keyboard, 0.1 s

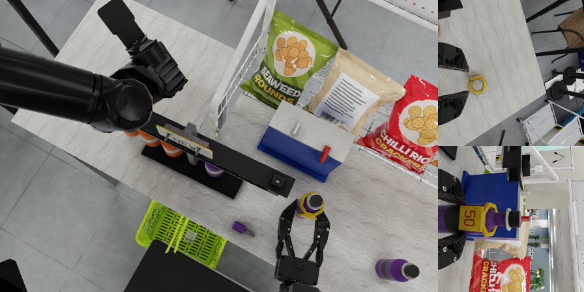R 190 881 108, 24 13 96, 97 -1 -24, 46. L -164 804 413, -27 83 49, 79 -10 60, 33. Camera 975, 0 96 26, 100 0 0

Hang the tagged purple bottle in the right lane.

R> a8 f2 w4 x11 L> x1
